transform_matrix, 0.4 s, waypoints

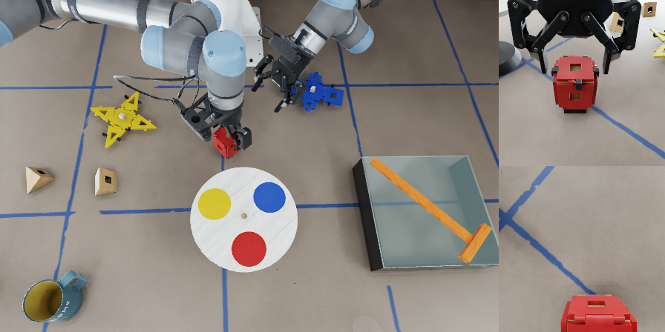R 428 8 81, 0 0 -100, -77 -64 0, 88. L 322 112 88, 45 -55 -71, -77 -63 0, 88. Camera 846 8 819, -41 7 -91, 5 100 5
right matrix: 0.640 -0.768 -0.001 0.428 -0.768 -0.640 0.001 0.008 -0.002 0.000 -1.000 0.081; gripper: 0.088
left matrix: 0.448 -0.775 0.446 0.322 -0.545 -0.632 -0.551 0.112 0.709 0.004 -0.705 0.088; gripper: 0.088

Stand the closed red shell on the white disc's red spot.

right matrix: 0.641 -0.768 -0.003 0.426 -0.768 -0.641 0.002 0.008 -0.003 0.001 -1.000 0.076
left matrix: 0.448 -0.775 0.445 0.322 -0.545 -0.632 -0.551 0.112 0.708 0.004 -0.706 0.087
